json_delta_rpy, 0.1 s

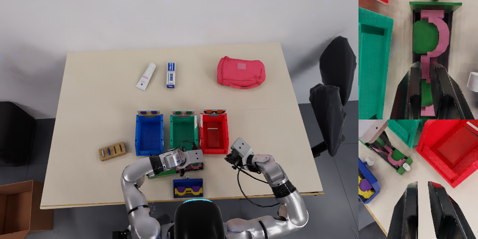R 274 -149 135, 32 62 -72, 75 -63 -20, 11. L 272 1 33, 6 -34 -94, -99 -16 -1, 9. Camera 33 38 1035, 41 0 -91, 0 -100 0

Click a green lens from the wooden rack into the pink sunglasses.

{"right": {"grip": 0.13}, "left": {"grip": 0.00}}
